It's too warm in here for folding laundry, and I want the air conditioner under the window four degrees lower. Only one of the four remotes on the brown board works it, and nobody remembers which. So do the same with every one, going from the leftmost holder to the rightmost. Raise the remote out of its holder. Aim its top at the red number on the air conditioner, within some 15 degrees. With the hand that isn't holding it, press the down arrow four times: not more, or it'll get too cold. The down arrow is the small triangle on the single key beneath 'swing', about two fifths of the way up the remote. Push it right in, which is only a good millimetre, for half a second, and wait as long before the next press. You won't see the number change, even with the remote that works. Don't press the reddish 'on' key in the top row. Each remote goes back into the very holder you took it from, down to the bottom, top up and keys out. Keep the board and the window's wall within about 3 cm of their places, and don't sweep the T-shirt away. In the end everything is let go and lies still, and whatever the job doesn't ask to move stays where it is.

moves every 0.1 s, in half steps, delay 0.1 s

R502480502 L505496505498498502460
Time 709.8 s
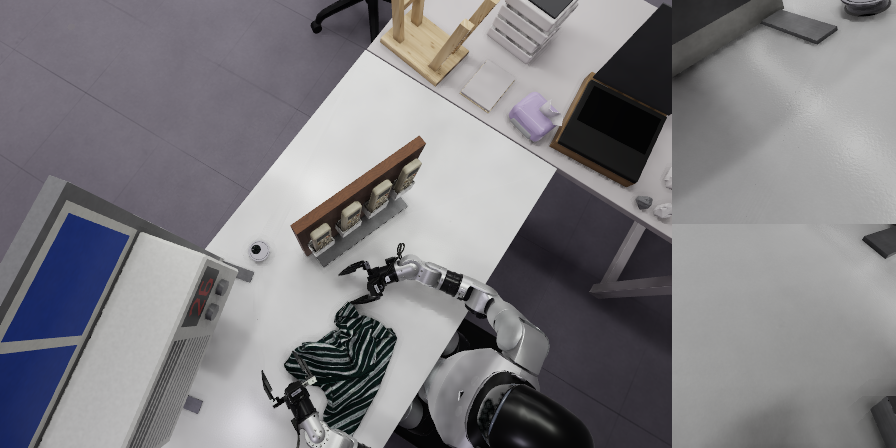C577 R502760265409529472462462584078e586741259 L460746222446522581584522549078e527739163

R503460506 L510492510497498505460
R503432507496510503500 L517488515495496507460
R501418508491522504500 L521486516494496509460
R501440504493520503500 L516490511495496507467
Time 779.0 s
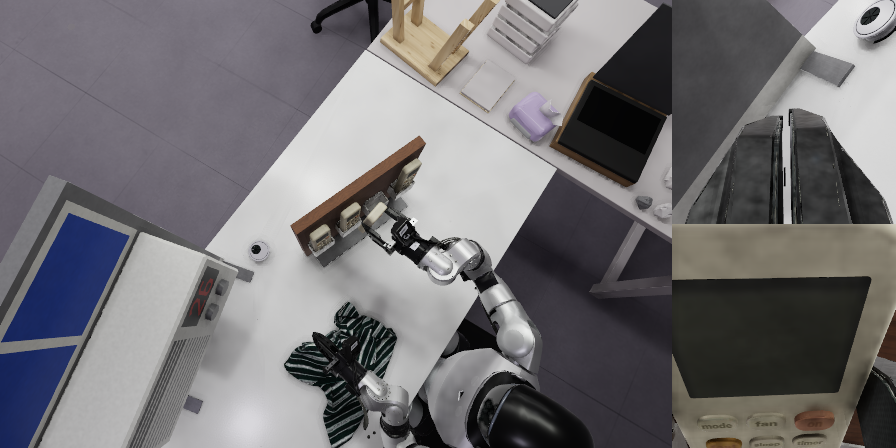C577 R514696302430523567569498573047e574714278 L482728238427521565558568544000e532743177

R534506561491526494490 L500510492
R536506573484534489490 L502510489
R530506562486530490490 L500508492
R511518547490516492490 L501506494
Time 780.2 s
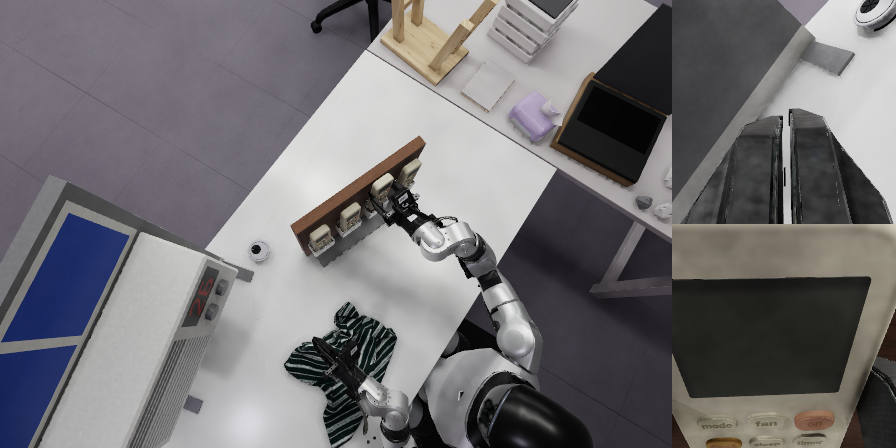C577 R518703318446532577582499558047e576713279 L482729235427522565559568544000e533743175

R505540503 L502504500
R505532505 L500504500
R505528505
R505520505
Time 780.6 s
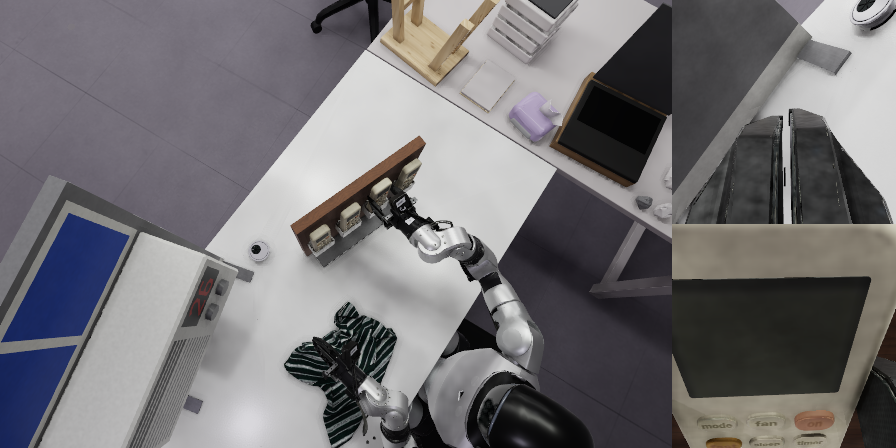C577 R518709318446533577582499558047e578717278 L482730235427523565560567543000e533743175

R505520503
R505520503
R505522503
R503522504
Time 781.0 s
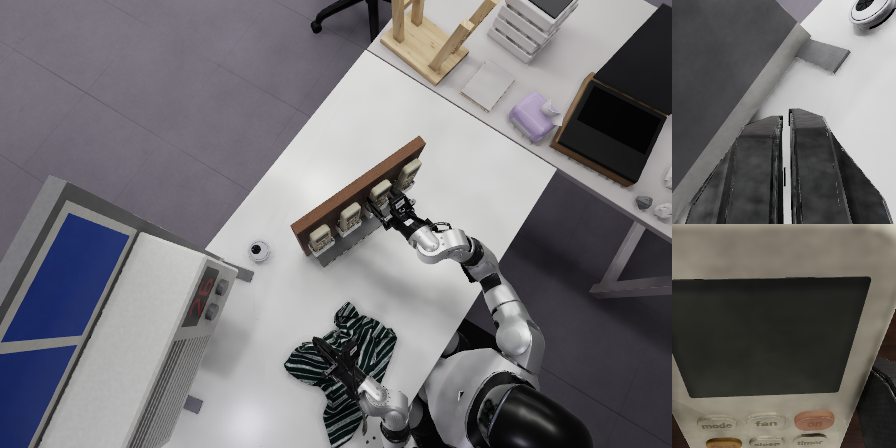C577 R519712318446532578582499558047e579719278 L482730235427523565560567543000e533743175

R503518506
R505512503
R505508503
R505506503
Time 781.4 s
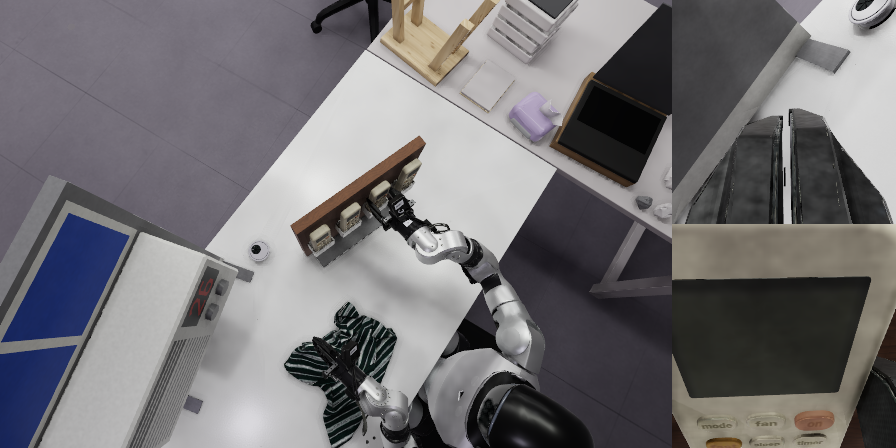C577 R518714318446532578582499557047e580720277 L482730235427523565560567543000e533743175

R505506503
R505506503
R505506503
R505502503
hold
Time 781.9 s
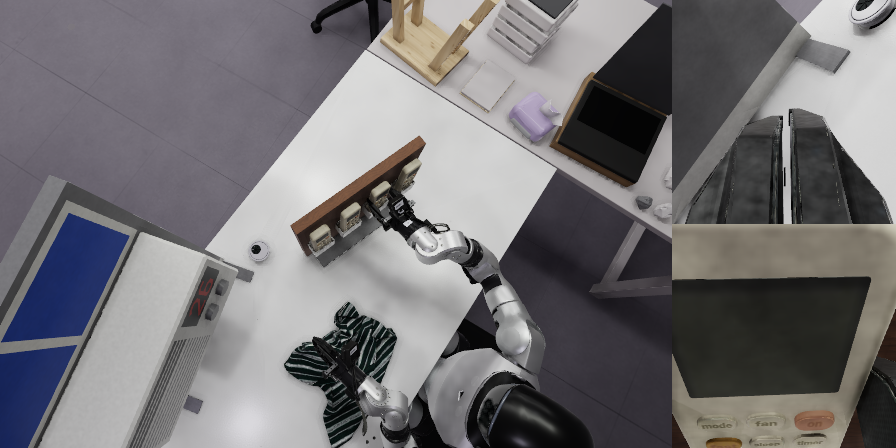C577 R519715318446533578582498557047e580720277 L482730235427523565560567543000e533743175

hold
hold
hold
R500500500500500500523
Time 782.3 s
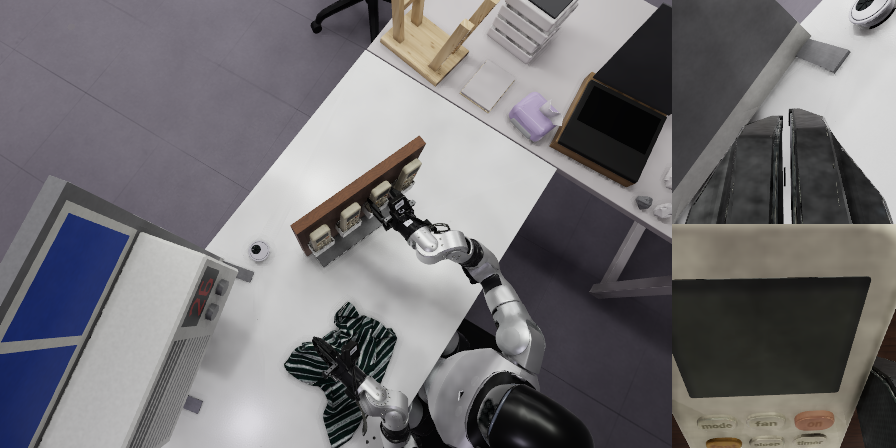C577 R519715318446533578582499557047e580720277 L482730235427523565560567543000e533743175

R500502500500500500523
R500500500500500500520
hold
hold
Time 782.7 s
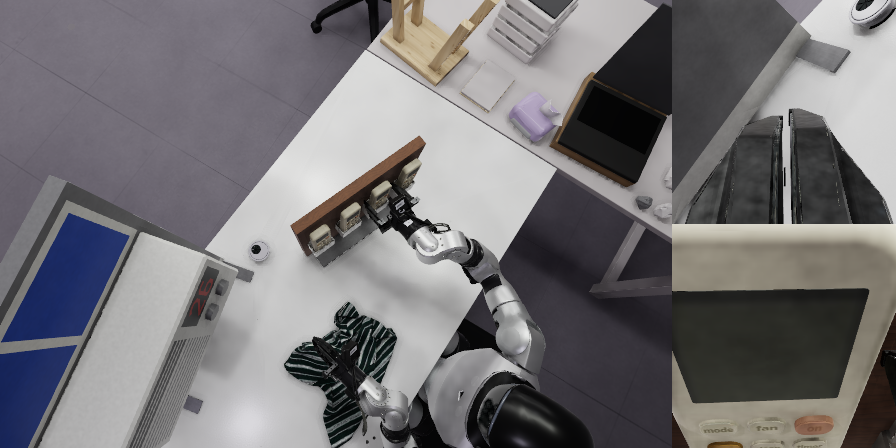C577 R519714318446532578582499557068e580721277 L482730235427523565560567543000e533743175

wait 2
R515502481
R527502462
R553500468503496504500
R568496485508494509500
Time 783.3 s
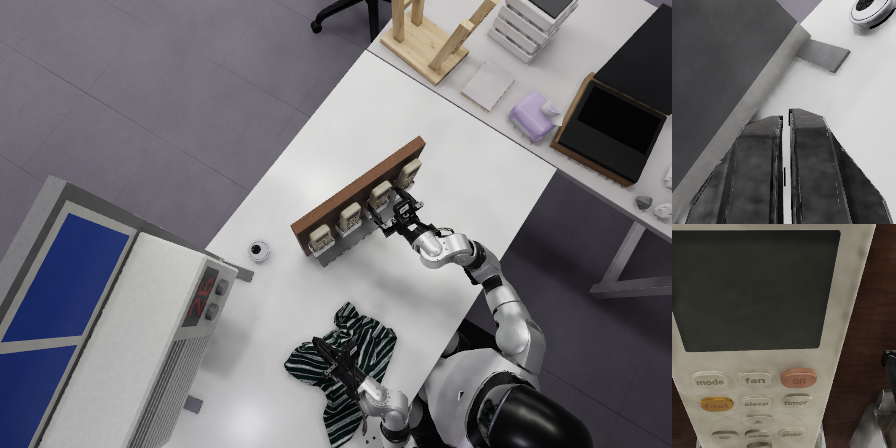C577 R523715315447532578582498557068e583722276 L482730235427523565560567543000e533743175

R555492500508496509500
R542484508508494511500
R538486517508496511500
R546492526510498508500
